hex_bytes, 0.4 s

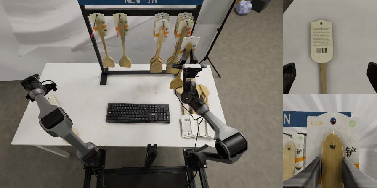R 230 536 558, 2 -39 92, 100 0 -2, 27. L -584 811 483, -25 93 28, 80 4 59, 99. Camera 1016, 0 86 51, 100 0 0

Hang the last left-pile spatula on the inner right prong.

7E18178307F17EE7E5FFF68579395484B7597EA8D2
